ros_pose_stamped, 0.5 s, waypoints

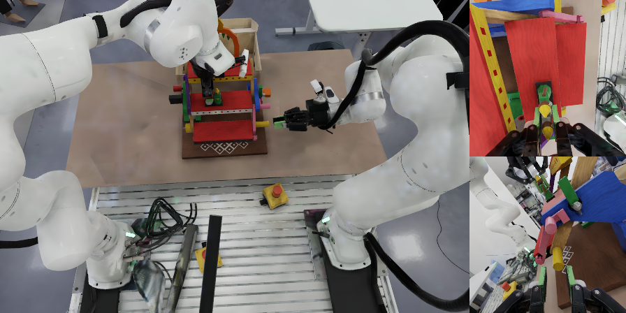R 316 -194 120, -4 99 -14, 87 -4 -50, 32. L 362 29 231, -1 1 -100, -100 1 1, 16. Camera -193 -21 939, 43 -2 -90, -7 -100 -1
right_pose: {position: {x: 0.3155, y: -0.1938, z: 0.1204}, orientation: {x: -0.647, y: -0.389, z: -0.316, w: 0.575}}
right_gripper: {position: 0.0321}
left_pose: {position: {x: 0.3616, y: 0.0295, z: 0.2314}, orientation: {x: -0.703, y: 0.711, z: 0.007, w: 0.001}}
left_gripper: {position: 0.0156}

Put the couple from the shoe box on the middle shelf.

right_pose: {position: {x: 0.3157, y: -0.1947, z: 0.1199}, orientation: {x: -0.646, y: -0.392, z: -0.317, w: 0.573}}
right_gripper: {position: 0.0315}
left_pose: {position: {x: 0.3615, y: 0.0296, z: 0.2308}, orientation: {x: -0.702, y: 0.712, z: 0.005, w: 0.000}}
left_gripper: {position: 0.0293}
